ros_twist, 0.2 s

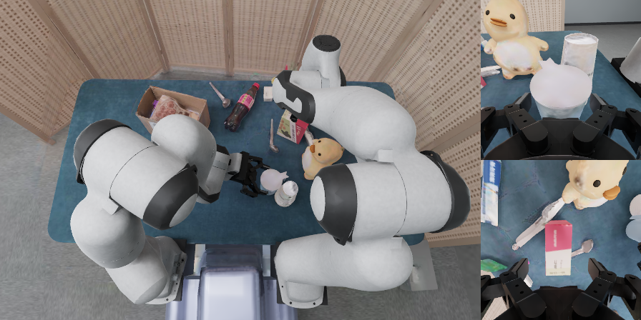R 505 -231 204, 0 0 -100, -89 46 0, 85. L 272 -126 87, -12 -87 -47, -99 13 1, 85. Camera -15 -27 1081, 35 0 -94, 3 -100 1

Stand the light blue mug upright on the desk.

right_twist: {linear: {x: 0.000, y: 0.000, z: 0.000}, angular: {x: 0.00, y: 0.00, z: 0.00}}
right_gripper: {position: 0.085}
left_twist: {linear: {x: -0.003, y: -0.027, z: -0.017}, angular: {x: 0.00, y: 0.00, z: 0.00}}
left_gripper: {position: 0.085}
